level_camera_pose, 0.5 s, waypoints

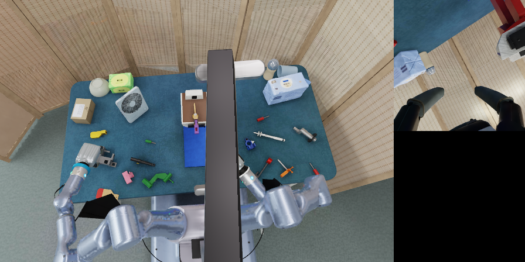R 122 1033 368, 8 35 93, -85 -46 24, 37, tips 3 70 132, 5 129 139, -7 87 84, -25 86 81, -44 91 80. L -470 1153 325, 2 100 5, 14 -6 99, 40, tips -1 63 137, 1 125 145, 11 83 87, 29 84 82, 48 90 80. Camera 1253, 0 93 37, 100 1 0
R530758342508535593415454524037t500500500i500500500m500500500r500500500l500500500 L382788331502600505514494599040t500500500i500500500m500500500r500500500l500500500

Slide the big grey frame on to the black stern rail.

R540760343507553585428443541044 L379798333499600500518500598047i500499500
